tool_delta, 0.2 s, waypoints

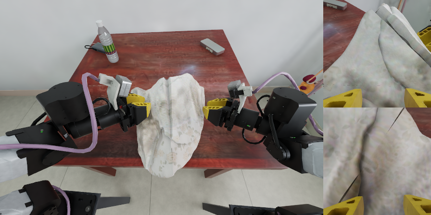R 141 353 243, -79 24 57, 62 29 73, 34. L -64 305 229, 81 25 54, 59 -24 -77, 35. Camera 502, -3 82 57, 100 4 0

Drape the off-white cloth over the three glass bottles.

R510498474501500500512 L509502474500499500512
